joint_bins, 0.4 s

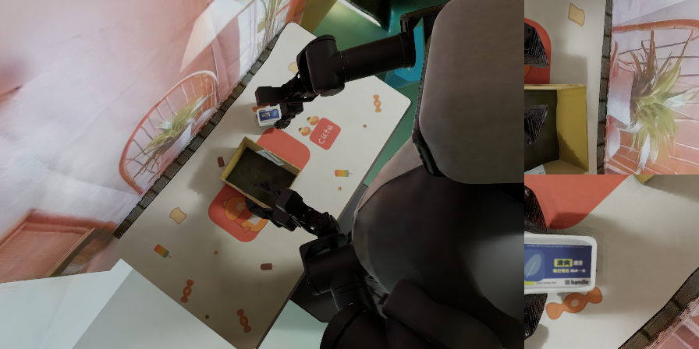R joints -25 -35 56 -86 -29 54 1, 412 -196 19, 32 11 -94, 70 -70 15, 58. L joints 31 15 -34 -113 13 10 41, 300 87 154, 84 4 -54, 5 -100 -1, 38. Camera 187 202 1031, 13 -19 -97, -82 -57 0

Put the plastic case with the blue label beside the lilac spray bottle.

128 128 128 128 128 128 128 123 127 130 127 128 130 128 129 106
